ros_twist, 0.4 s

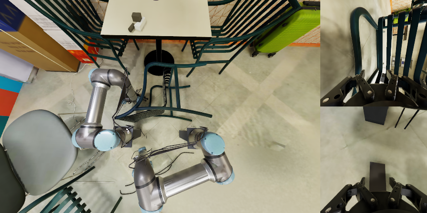R -279 226 21, 17 5 -98, 28 -96 0, 83. L 428 184 122, -20 -89 -42, -3 -42 91, 75. Camera 76 -3 1250, 23 1 -97, 2 -100 -1

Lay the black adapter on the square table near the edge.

right_twist: {linear: {x: 0.001, y: -0.003, z: 0.003}, angular: {x: 0.00, y: 0.00, z: 0.02}}
right_gripper: {position: 0.016}
left_twist: {linear: {x: 0.000, y: 0.000, z: 0.000}, angular: {x: 0.00, y: 0.00, z: 0.00}}
left_gripper: {position: 0.075}
